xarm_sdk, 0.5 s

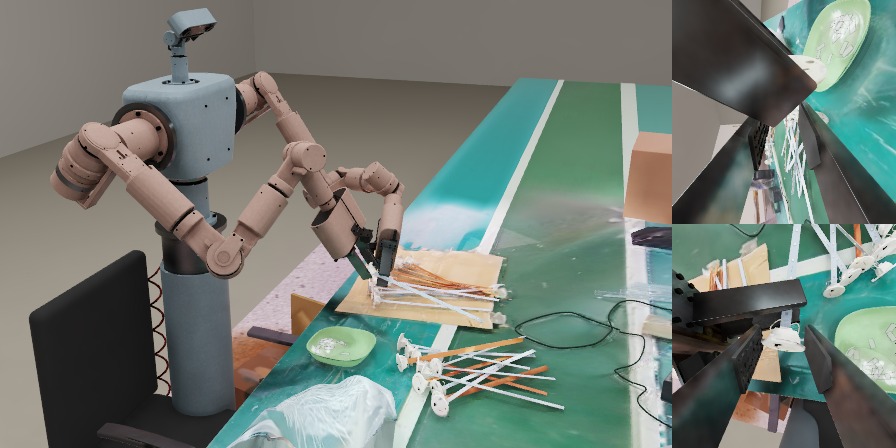R 503 -65 161, 44 25 -86, -4 -95 -30, 39. L 540 -66 145, 18 -92 -34, -22 30 -93, 27. Camera 978 -1621 863, -32 88 -34, 94 34 0
right.set_servo_cartesian([502.9, -65.0, 161.2, -160.8, -24.4, -10.3])
right.set_gripper_position(401)
left.set_servo_cartesian([540.2, -65.9, 144.6, -110.4, -8.3, -165.6])
left.set_gripper_position(276)

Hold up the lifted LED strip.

right.set_servo_cartesian([503.7, -64.4, 161.9, -160.8, -24.4, -10.4])
right.set_gripper_position(0)
left.set_servo_cartesian([540.5, -66.1, 144.8, -110.3, -8.4, -165.6])
left.set_gripper_position(0)
